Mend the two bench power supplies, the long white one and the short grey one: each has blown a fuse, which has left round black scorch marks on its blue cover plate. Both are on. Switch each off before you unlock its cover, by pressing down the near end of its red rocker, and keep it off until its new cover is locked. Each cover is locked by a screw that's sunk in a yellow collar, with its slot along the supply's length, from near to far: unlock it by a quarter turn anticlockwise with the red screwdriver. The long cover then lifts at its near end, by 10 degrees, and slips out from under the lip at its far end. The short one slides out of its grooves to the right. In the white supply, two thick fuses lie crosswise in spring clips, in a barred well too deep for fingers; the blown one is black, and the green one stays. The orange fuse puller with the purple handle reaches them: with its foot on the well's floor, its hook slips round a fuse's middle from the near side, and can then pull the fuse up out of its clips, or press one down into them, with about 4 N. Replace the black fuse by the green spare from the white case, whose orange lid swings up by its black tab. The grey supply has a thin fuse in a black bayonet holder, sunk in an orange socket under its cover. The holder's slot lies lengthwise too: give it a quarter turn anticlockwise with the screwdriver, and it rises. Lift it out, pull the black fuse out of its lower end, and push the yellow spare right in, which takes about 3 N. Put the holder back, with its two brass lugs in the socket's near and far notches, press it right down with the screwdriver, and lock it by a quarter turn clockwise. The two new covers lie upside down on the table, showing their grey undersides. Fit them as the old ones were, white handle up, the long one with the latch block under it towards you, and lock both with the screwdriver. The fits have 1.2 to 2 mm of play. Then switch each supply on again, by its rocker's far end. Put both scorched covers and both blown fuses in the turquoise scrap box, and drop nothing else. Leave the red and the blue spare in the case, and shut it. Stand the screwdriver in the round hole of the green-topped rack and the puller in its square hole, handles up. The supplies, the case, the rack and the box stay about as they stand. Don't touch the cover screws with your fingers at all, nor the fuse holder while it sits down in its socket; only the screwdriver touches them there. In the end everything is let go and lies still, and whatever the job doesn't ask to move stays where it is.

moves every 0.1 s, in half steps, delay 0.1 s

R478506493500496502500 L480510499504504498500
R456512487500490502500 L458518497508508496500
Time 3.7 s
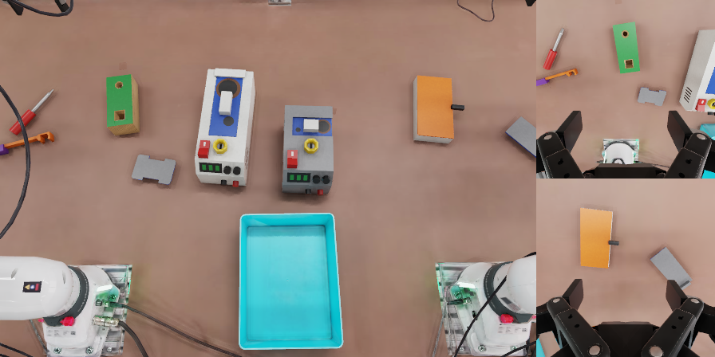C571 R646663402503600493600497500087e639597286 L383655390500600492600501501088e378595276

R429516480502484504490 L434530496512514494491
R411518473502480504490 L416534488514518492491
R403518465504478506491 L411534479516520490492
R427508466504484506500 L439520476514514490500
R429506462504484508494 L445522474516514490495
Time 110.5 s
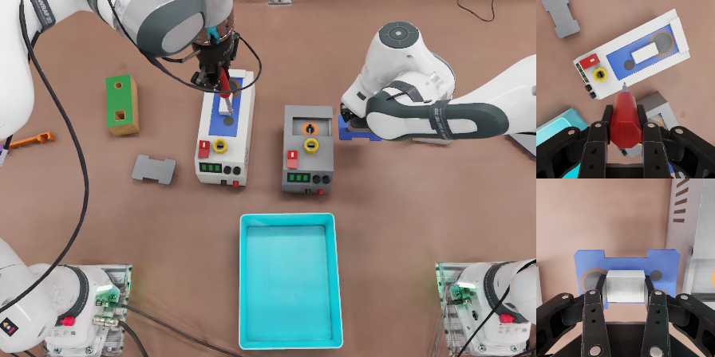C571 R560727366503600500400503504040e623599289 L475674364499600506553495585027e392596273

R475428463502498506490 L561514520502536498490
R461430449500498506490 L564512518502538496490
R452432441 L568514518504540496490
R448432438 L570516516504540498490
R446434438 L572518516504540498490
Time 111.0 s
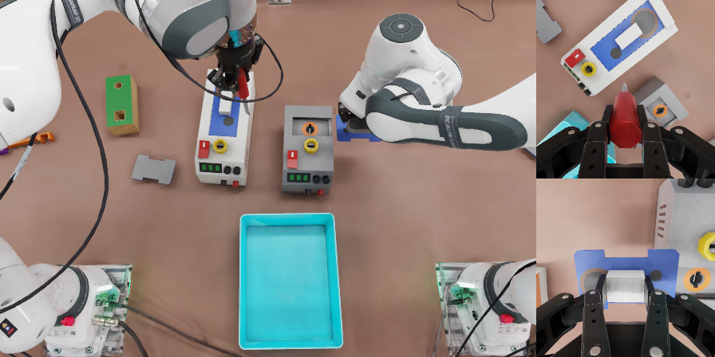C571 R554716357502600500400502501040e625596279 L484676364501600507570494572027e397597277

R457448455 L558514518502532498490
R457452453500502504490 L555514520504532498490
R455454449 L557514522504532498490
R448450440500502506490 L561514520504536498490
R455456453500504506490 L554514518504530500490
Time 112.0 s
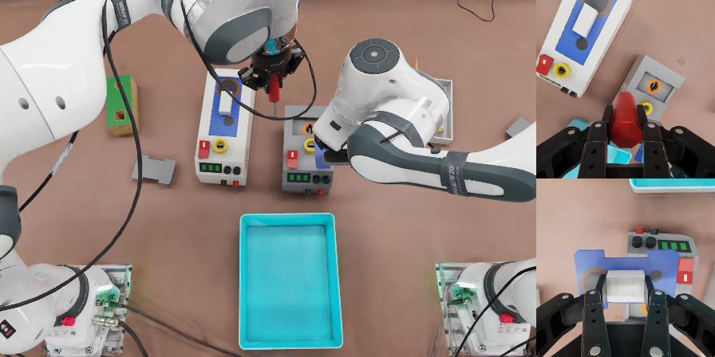C571 R539705336502600500400502499040e626595267 L501678364503600508590494544027e405602283

R456476439500504506490 L557514522506532498490
R452480427500504506490 L563516522506538500490
R462482441500504506490 L553514520506530500490
R464488437500504504490 L555516520506530500490
R468494433500504504490 L557516520504534500490
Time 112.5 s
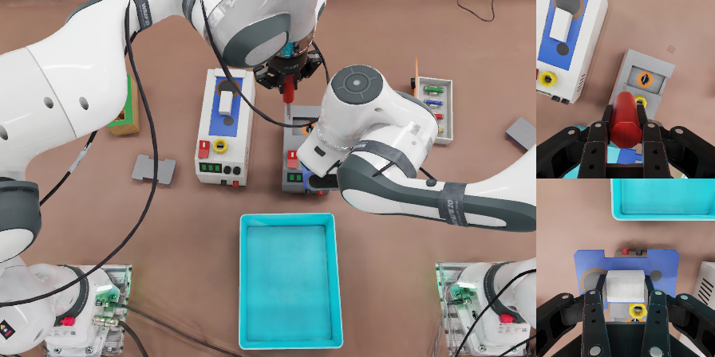C571 R531704322502600501400502498040e625594264 L509680364505599509596493527027e410605286

R464498423500504506490 L561516520504538500490
R470496439500504506490 L551514520504530500490
R470502437500504506490 L552526518504528500490
R470508437500504508490 L550534515504530500490
R466516427500504508490 L554542516504534500490
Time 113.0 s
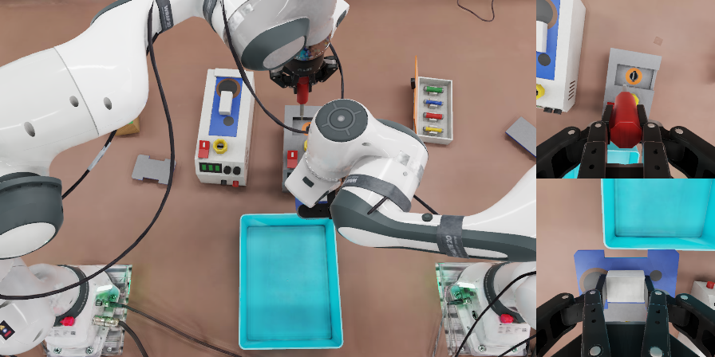C571 R527706310504600500400504497040e625594261 L516682364506599509599493511027e414609289

R470512443502504508490 L548536517504528500490
R470516441502504508490 L537542519504520498490
R468522439500504510490 L529548519504514498490
R466530431500504510490 L521554519504510498490
R468522447500504510490 L516544514504508498490
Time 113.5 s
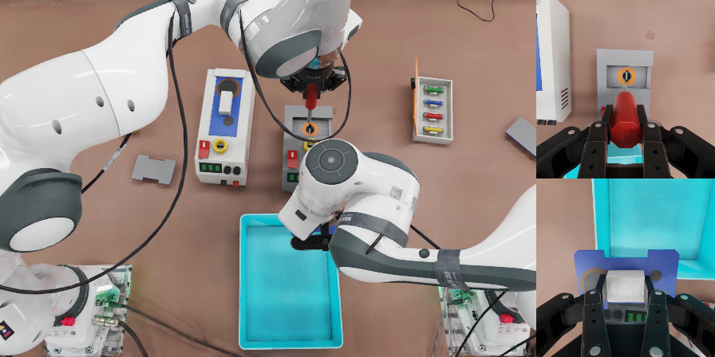C571 R524711295504600501400504496040e624595259 L522689365506599509600494500027e418612291

R467536449498504508490 L512548512504508498490
R465548453498504508490 L510552510504508498490
R463556455498504508490 L506556508504508498490
R463574465498502508490 L506554508504506498490
R465588477498502508490 L504550508502506498490
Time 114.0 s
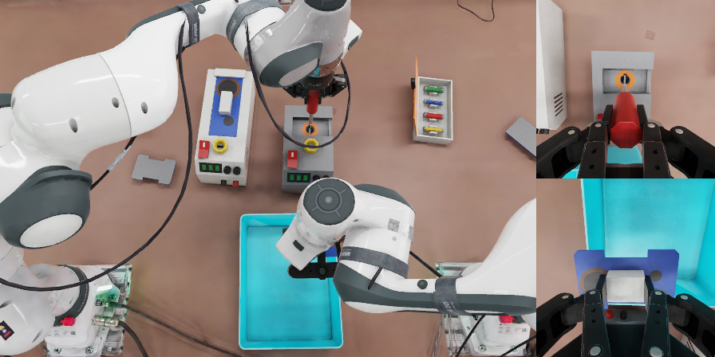C571 R523720285503600502400503497040e622595261 L523697365506599509600494499027e420614292

R466578487496502508490 L504540508502506498490
R466584493494502506490 L504528508502506498490
R466586497494502506490 L504518510504506498490
R466570501496502508490 L504512510504506498490
R468578499494504508490e444530576 L504512510504506498490
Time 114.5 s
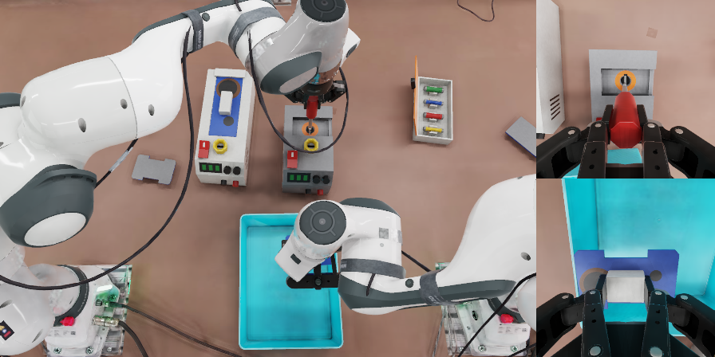C571 R523735283503600503400503496040e615598271 L523700365506599509600494499027e420615293

R468582501494504508490 L504512508502504498490
R470570501496502508490 L504512508502504498490
R470568497496502506490 L502512506
R470562499496502506490 L502508506
R470554501498504508490 L500506504
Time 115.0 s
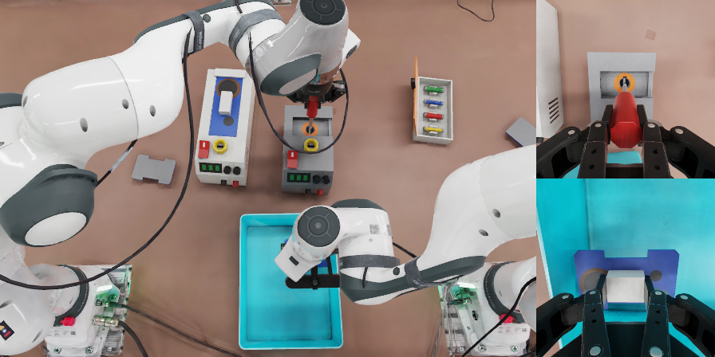C571 R523748283503600501400503496040e608602281 L524702366507599510600493497027e420615293

R466546501498504508490
R466538501498504508490
R466532501496502508490
R466528503496502506490
R466526503498502506490
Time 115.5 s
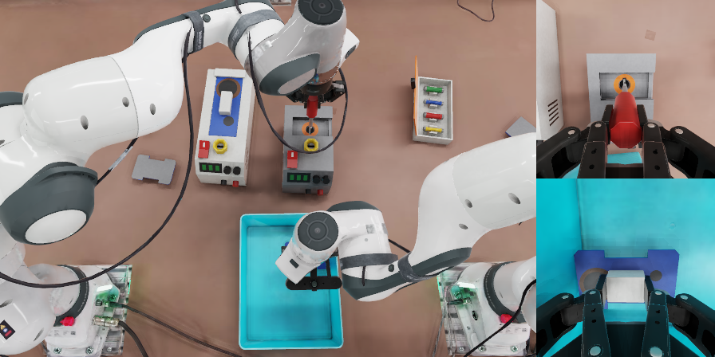C571 R523754283503600501400503496040e603605285 L523702367507599510600493497027e420615294

R468522503498504506490
R468522503498504508490
R468522503498504508490
R468520503498502508490
R468514503496502506490
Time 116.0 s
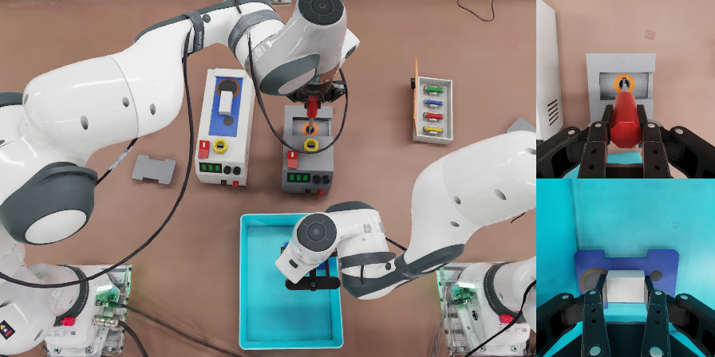C571 R523758283503600502400503497040e601607286 L524702366507599510600493497027e420615294

R468510501496502506490
R468508503498502506490
R470506503498502506490
R470504505498502506490
R472504503498504506490
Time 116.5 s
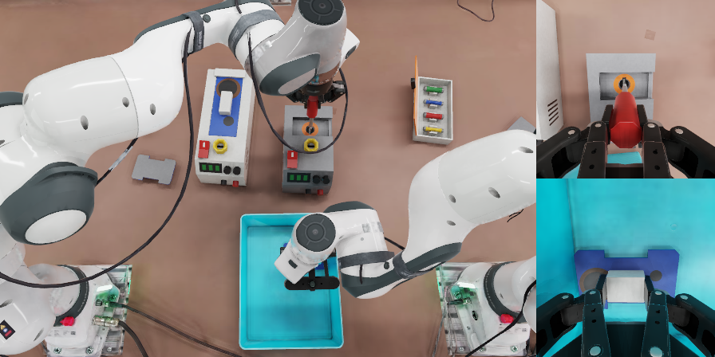C571 R521758283502600501400502497040e600608287 L524702366507599510600493497027e420615294

R480504501
R490504502
hold
hold
hold
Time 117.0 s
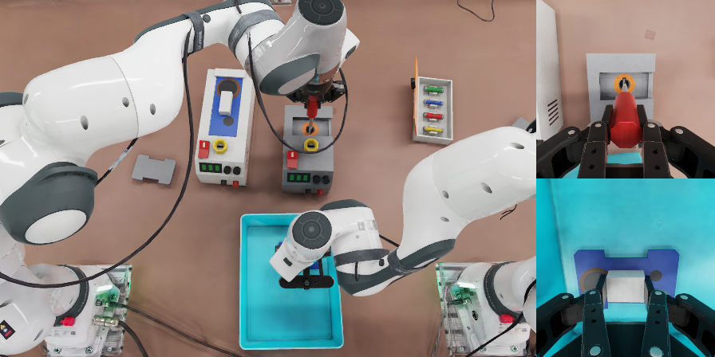C571 R518759284500600500400500498040e599609288 L524702366507599510600493497027e420615294

hold
R502502500500500500522
R502502500500500500522
R502502500498500500522
R504500500498500500515
R504498500
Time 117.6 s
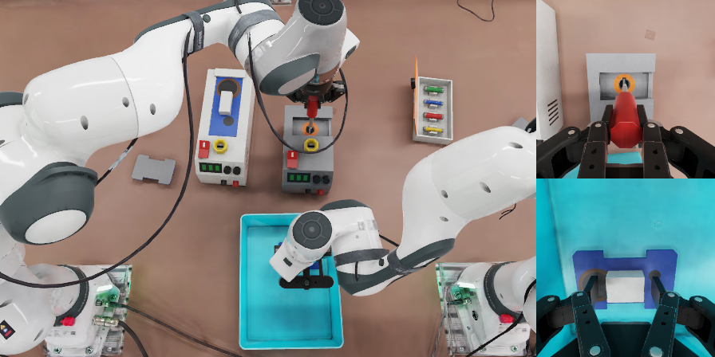C571 R518759283500600500400500498062e599609289 L524702366507599510600493497027e420615294

R504496500
R502496500
R502496498
R502496498
R502496498
R502496498
R502496498
R504498498
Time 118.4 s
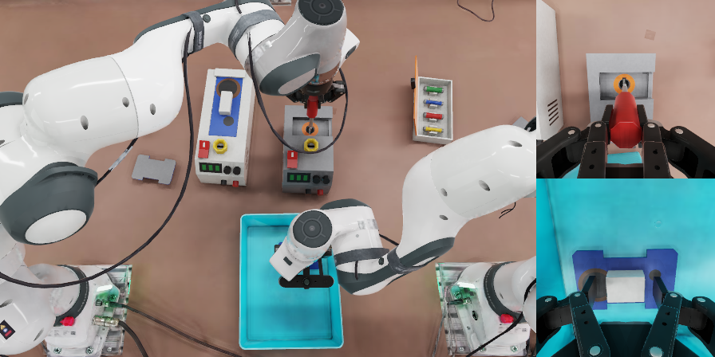C571 R518759284500600500400500499062e599609289 L524702366507599510600493497027e420615294

R504498500
R504498500
R504498500
R504498500
R504498500
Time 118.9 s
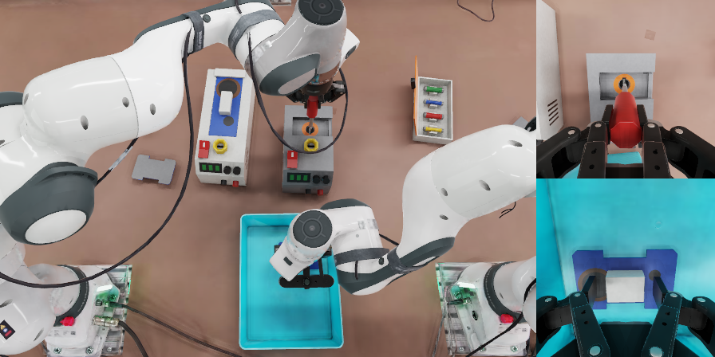C571 R518759284500600500400500498062e599609289 L524702367507599510600493497027e420615294

R504498500
R504498500
R504498500
hold
hold
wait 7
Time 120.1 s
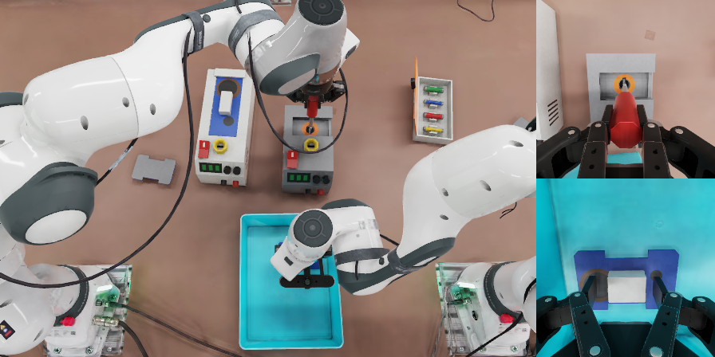C571 R519759284500600499400500498062e599609289 L524702367507599510600493497027e420615294

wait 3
L500504500
L500508500
L500512500
L500516500
L500516500
L500516498
L500514500
L500514500
L500512500
L502512500
L502512500
L504508502
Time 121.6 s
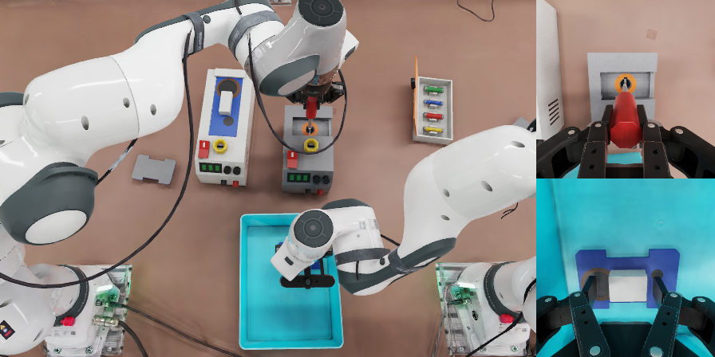C571 R519759284500600500400500498062e599609289 L523703366506599510600494497027e420615294

L504506502
L506504502
L504504502
L504502502
hold
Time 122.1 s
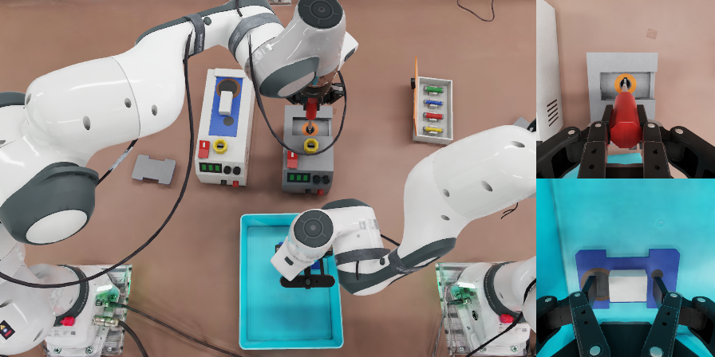C571 R519759284500600500400500498062e599609289 L523704366507599510600493497027e420615294

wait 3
L500506502
L500512502
L500518502
L500518500
L500518500
L498514500
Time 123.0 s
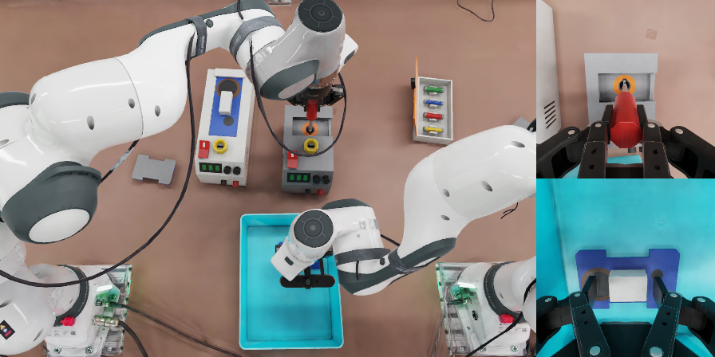C571 R519759284500600500400500498062e599609289 L524706367507599510600493497027e421616294

L498514500
L498518500
L498516500
L498516500
L498516500
L498516500
L498516500
L498516500
L498516500
L498516500
L498514500500484500490
L498512500500470500490
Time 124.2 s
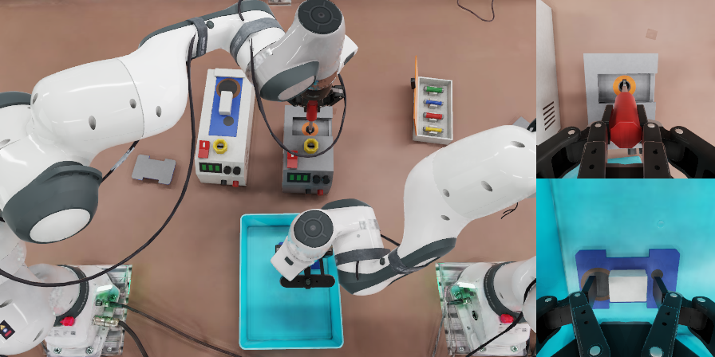C571 R519759284500600500400500498062e599609289 L524707367507599510600493499027e421616294

L498512500498458498490
L498512498498454498490
L500512496496452500490
L500512496496450500490
L500512496494450500490
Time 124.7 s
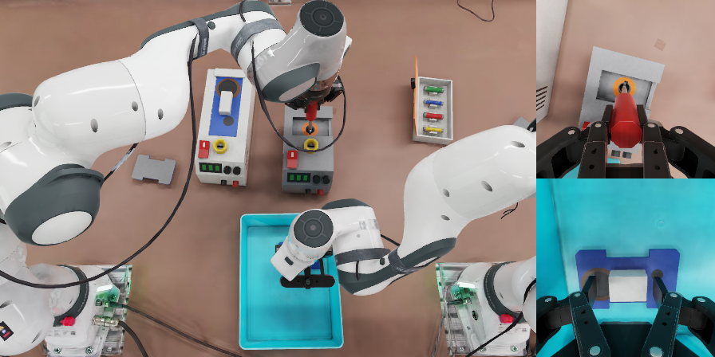C571 R519759284500600500400500498062e599609289 L523707367506599512596491528027e421616293

L500512496494450500490
L502512496492450500490
L502512498492450500490
L502512498492448498490
L502512498490448498490
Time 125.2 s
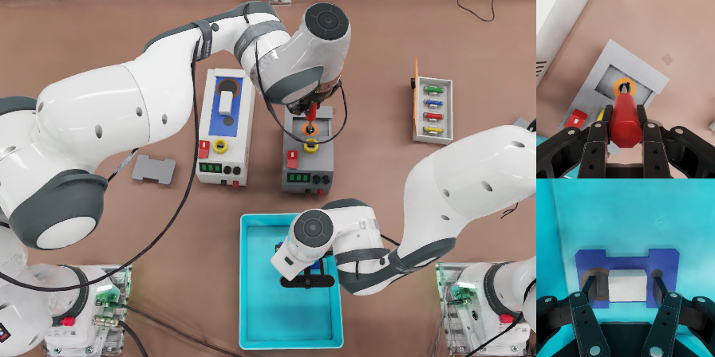C571 R519759284500600500400500498062e599609289 L523707367503599513582490557027e423616292

L504512500490448498490
L504512500490448498490
L504512500490450498490
L506512500490450498490
L506512500490448498490
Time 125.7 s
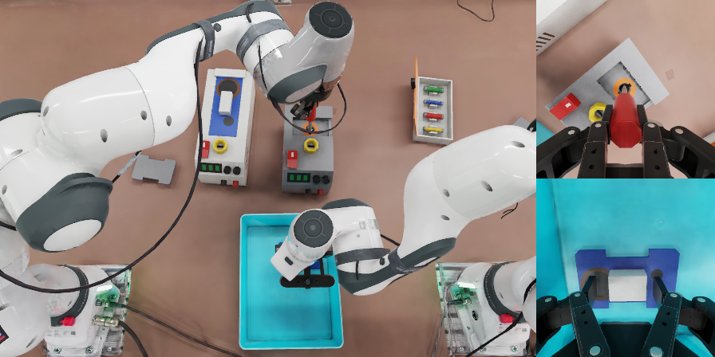C571 R519759284500600500400500498062e599609289 L523707366501599512559489580027e424617292

L506512500490448498490
L506512500490448498490
L506512500490448498490
L506512500490448498490
L508512502490450498490
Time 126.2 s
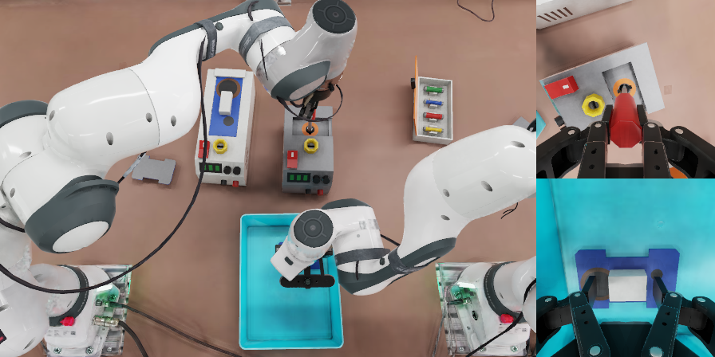C571 R519759284500600500400500498062e599609289 L522707366499599510529490595027e426618292

L508512502490450498490
L508512502492450498490
L508512502492448498490
L506512502492448496490
L506512502492464498490
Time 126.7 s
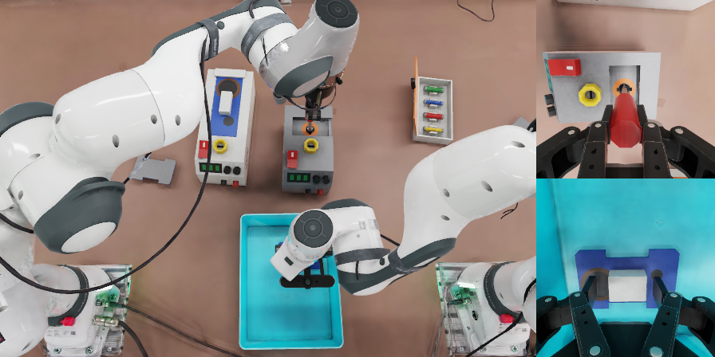C571 R519759284500600500400500498062e599609289 L523707366498600508500492600027e427619292

L506512502494480498490
L508512502494490500490
L508512502494494500490
L508512504494496500490
L506512504494498500490
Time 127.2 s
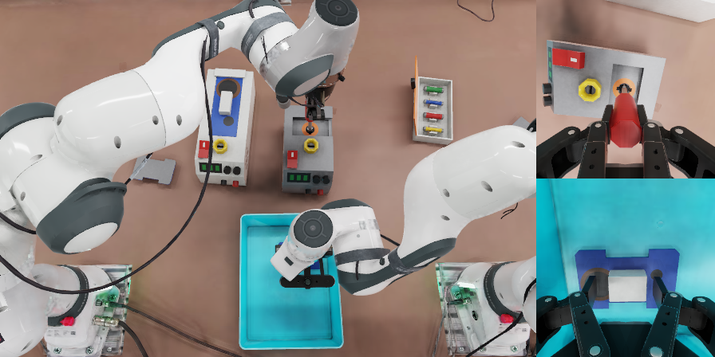C571 R519759284500600500400500498062e599609289 L523707366498600507488493599027e427620292

L506512504494498500490
L506512502
R498486500 L506508502
R498470500 L506504502494500500490
R500440500 L506494502496502500490
R504414504 L506486502496506500490
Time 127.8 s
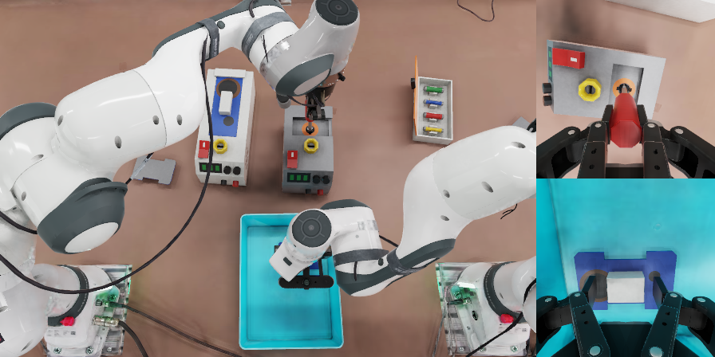C571 R518757282500600498400500499062e601607287 L523707366498600507488493599027e427620292

R508394512 L506478502496508502490
R513384518508498502500 L506468502496510502490
R517414521508498500500 L506472502496510502490
R521418521508500500500 L504470502496510502490
R523418519508500500500 L504470502496510502490
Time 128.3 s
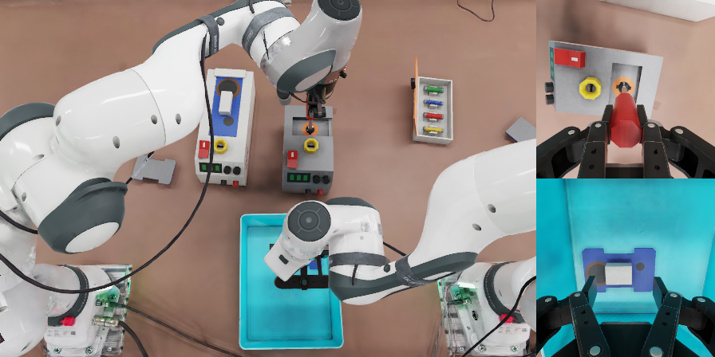C571 R516741281500600497400500498062e608602281 L523704366498600507490493599027e428620292

R523438519506500500500 L502476502496510502490e512508494
R535436537508504500500 L502474500496510502490e512508494
R546434553508510500500 L504472500498510502490
R548440557508512502500 L504472500496510502490
R562448574510516502500 L504470500496510500490
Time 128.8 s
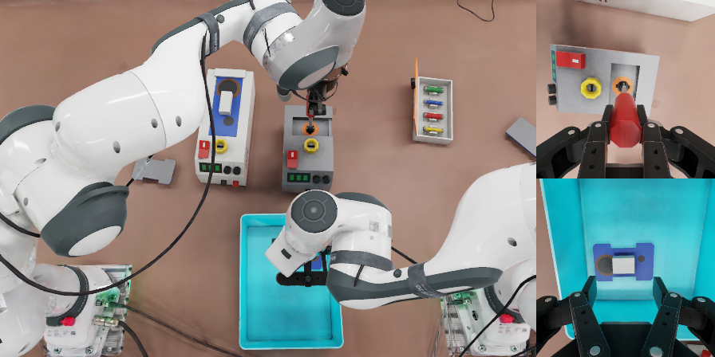C571 R518729284500600496400500501062e616597271 L523701366497600508493492599027e428620291

R572458582510518500500 L504470502496510500490
R583466590510520500500 L504470500496510500490
R568476576510516500500 L502474500496510500490
R568474576510518500500 L502464498496508502490
R570472578508520500500 L500458494494508502490
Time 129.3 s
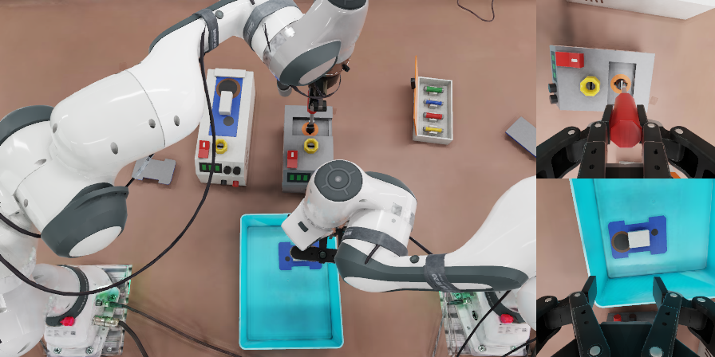C571 R527723294500600497401500510062e623595262 L523697367497600509495491600027e428620291

R578468586508522500500 L500450494494508502490
R566474572508516500500 L502458494494508502490
R568472574508518500500 L496454496494508502490
R570470574508520500500 L492450498494508502490
R578468582506522500500 L486442498494508500490
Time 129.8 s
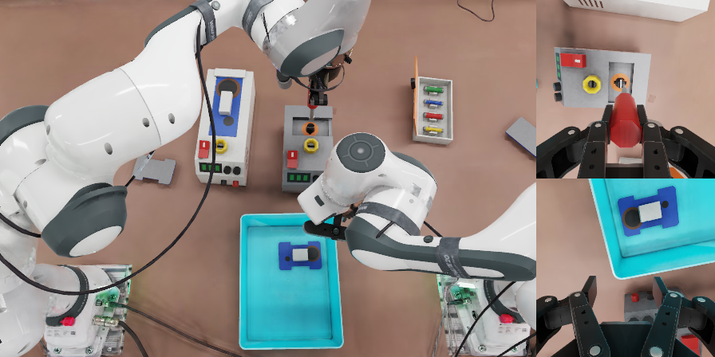C571 R534720304500600497402501520062e627594258 L523691367497600508496491600027e428620291

R566474568506518500500 L490452498494508500490
R568472570506518500500 L464456503494508500490
R570472570508520500500 L438458506494508502490
R578470576508522500500 L412456509492510502490
R568474564506518500500 L420462502492510502490
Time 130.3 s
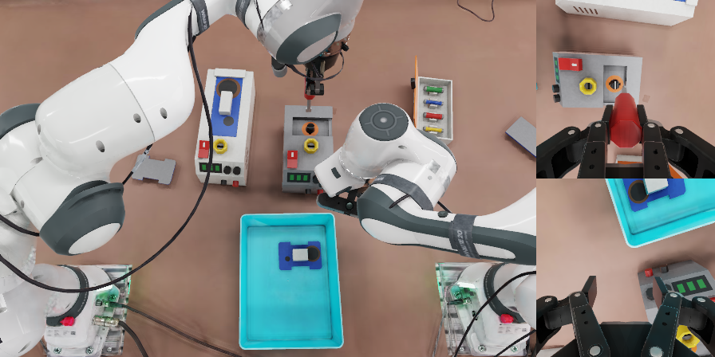C571 R544715316500600497405501532062e630594255 L518685372496599509498490600027e426618291

R570472566506518500500 L410460497492510502490
R572472568506518500500 L408462495492510502490
R578470574506522500500 L400462497494510500490
R568474562506518500500 L418468494494510500490
R568472564506518500500 L414468497494510500490
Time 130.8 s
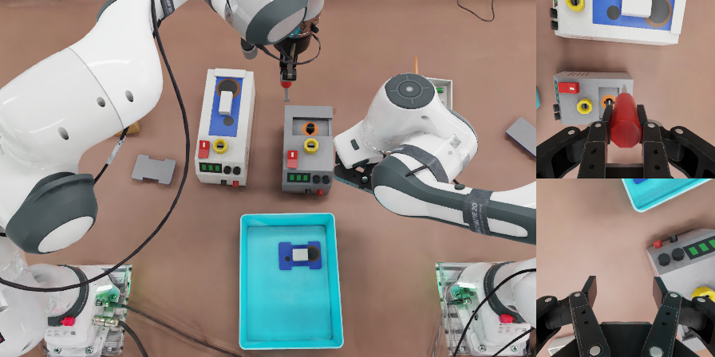C571 R552712325500600497409501541062e632594254 L505681375495600508500492600027e419612290

R570470566506518498500 L412470499496510500490
R578468574506522498500 L406470505496512500490
R566470564506518498500 L422474502496510498490
R568468570506518498500 L418474502496510498490
R570466572506518496500 L414476503496510498490
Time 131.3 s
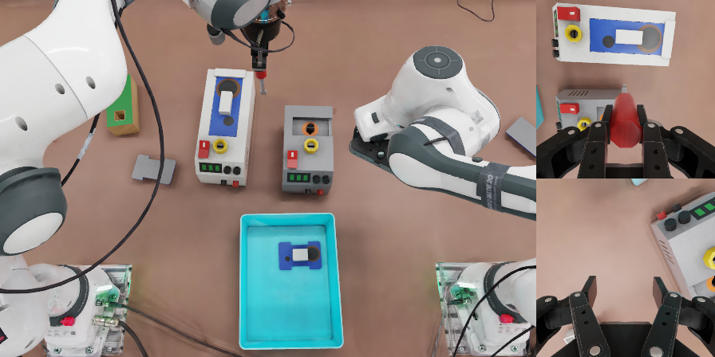C571 R561708336498600497414500552062e633594253 L490677379494600507502493600027e411606288

R578464580506520496500 L406476507498512500490
R568468570506516494500 L422478502498510498490
R572468572508516494500 L420480502498510498490
R574468574508516492500 L416480504498512498490
R582468582506520492500 L406482507498512498490
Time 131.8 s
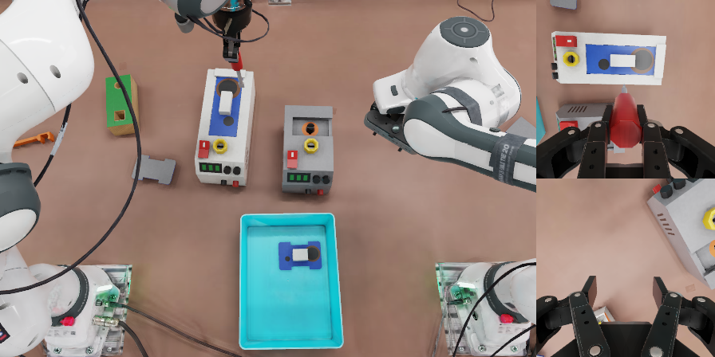C571 R569704346497600497420499560062e633594254 L476675383494600506504494600027e404603286

R572474570506516492500 L422484502498510498490
R574474574504518492500 L420486502496510498490
R574476576504520492500 L418488504496510498490
R580474584504522492500 L408490507498512498490
R568482574504518492500 L426490504498510498490
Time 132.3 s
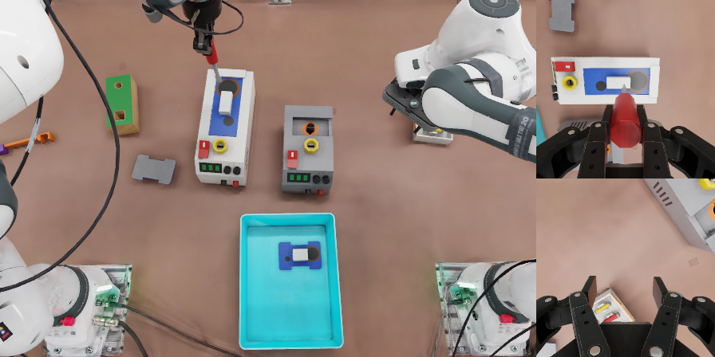C571 R579698356496600499427498568062e634594255 L461675388493600506507495600027e399600284

R558488566502516490500 L422492504498510498490
R550492559502514490500 L420494504498512498490
R550492559502516490500 L410496507498512498490
R545494551502514492500 L426494502498510498490
R539498541502512492500 L424496502498510498490
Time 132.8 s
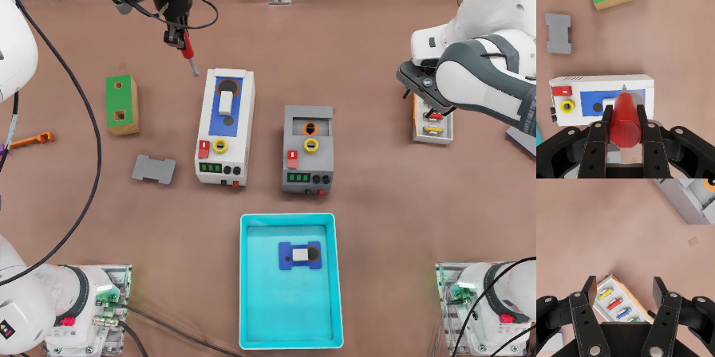C571 R584695363496600499431498572062e634594258 L446676392493600505509495599027e394599283

R533502533502510490500 L422500504498510498490
R529504527502508490500 L414504507498512498490
R529504525502508490500 L430502504498510498490
R529504525502508490500 L426504504498510496490
R523504521502506492500 L424504504500510496490
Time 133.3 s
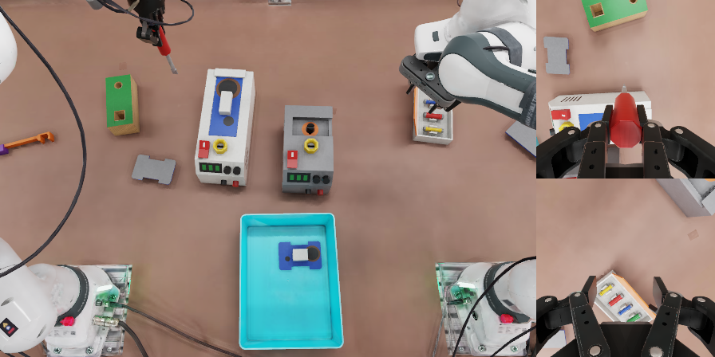C571 R587695365498600500433499574062e633593260 L432679396492600505511496599027e391598283

R516502516 L416508508500512498490
R508502508 L432504500500510498490
L430508502498510496490
L430510504498510496490
L420516508498510496490
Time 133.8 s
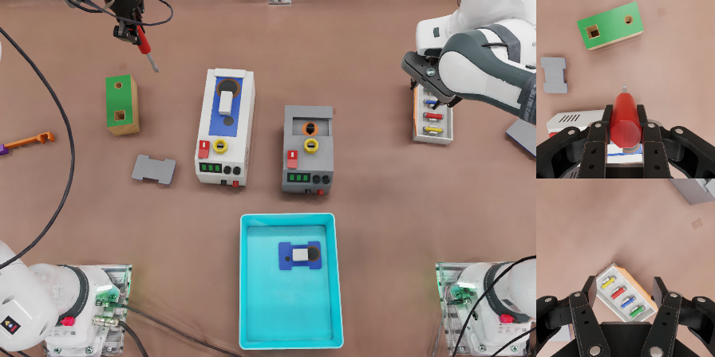C571 R589696367500600500434500575062e633593261 L420682400491600505514496599027e388597283

L436510504498510496490
L434514504498510496490
L434518508498510496490
L426524512498510496490
L442518508498508496490
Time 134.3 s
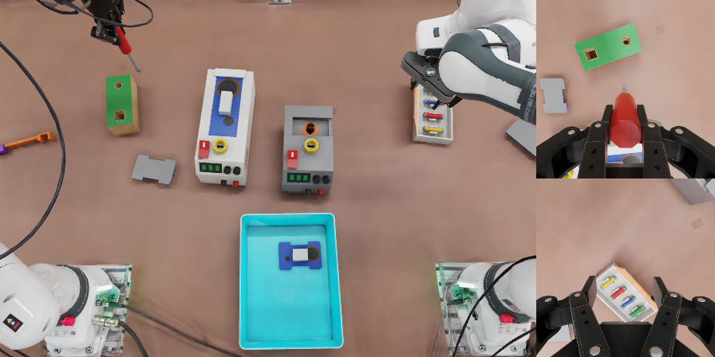C571 R589696367500600500434500575062e633593261 L406687403491599505517497599027e386597284

L440522512498508496490
L440526516498508496490
L429532522498508496490
L443526518498508496490
L447536518498508496490
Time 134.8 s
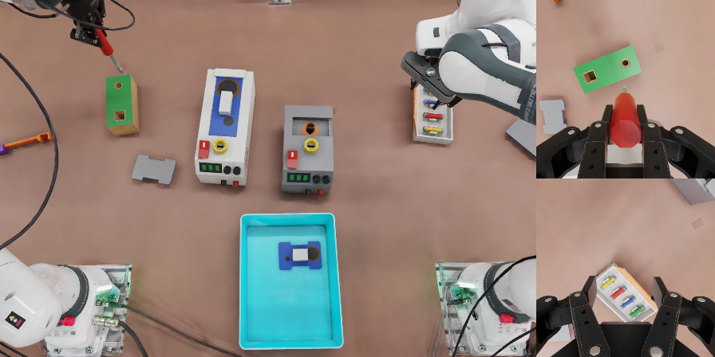C571 R589696367500600500434500575062e633593261 L390692406489599505519497598027e385598286

L455540519498508494490
L457544519498506492490
L472534513498506492490
L486534510498504492490
L500532504498504492490
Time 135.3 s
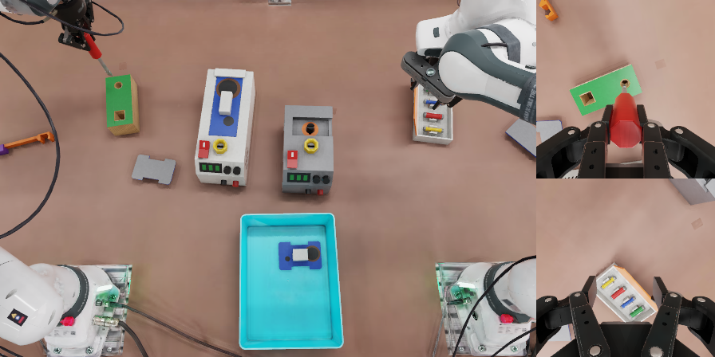C571 R589696367500600500434500575062e633593261 L381700409488599505521498598027e385600290

L508532502498504492490
L508530502498504492490
L506526502498504490490
L506516502498504490490
L506512502498504490490
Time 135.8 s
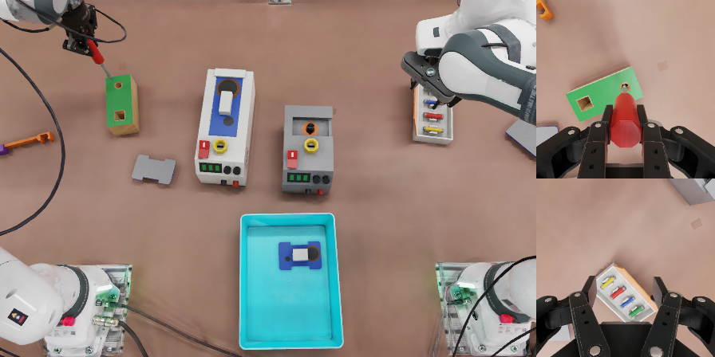C571 R588695367500600500434500575062e633593261 L381706409488599504521498598027e386601292

L506510502500504492490
L508514502500504492490
L508516500500502492490
L508514500498502492490
L508508500498502492490
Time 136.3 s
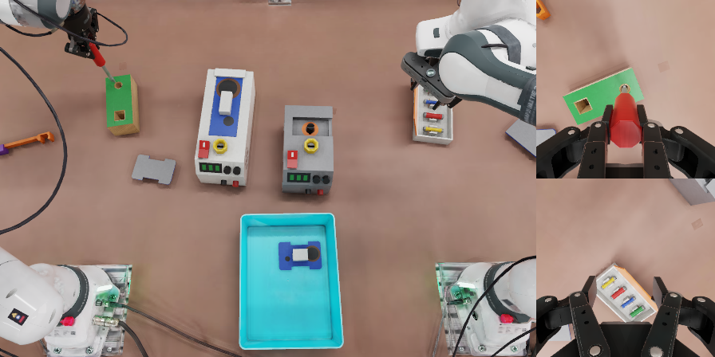C571 R589696367500600500434500575062e633593261 L381709409488599505522498598027e387601293

L510502500498502492490
L510498502500502490490
L510496502500502490490
L510496502500502490490
L506496500500504494490
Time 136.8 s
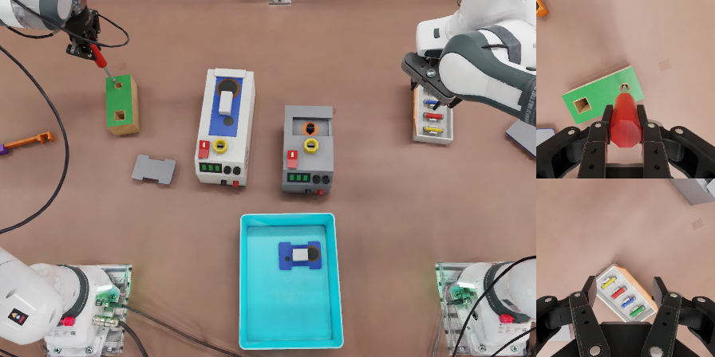C571 R589696367500600500434500575062e633593261 L382710409490599504522498598027e387601293

L502496500
L502496500
L502496500
L502496500
L502496498
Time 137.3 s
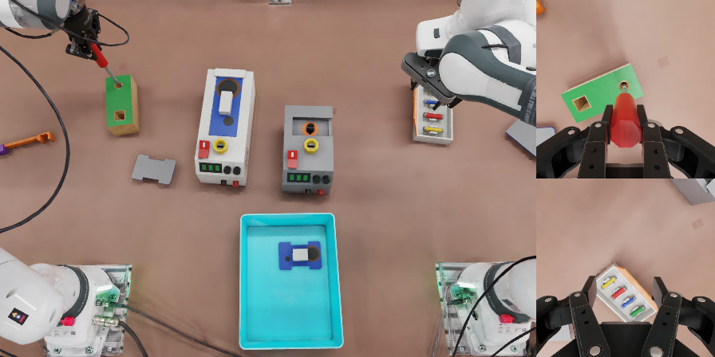C571 R589696367500600500434500575062e633593261 L382710409492600504523497597027e387601293

L502496498
L502496498
L502496498
hold
hold
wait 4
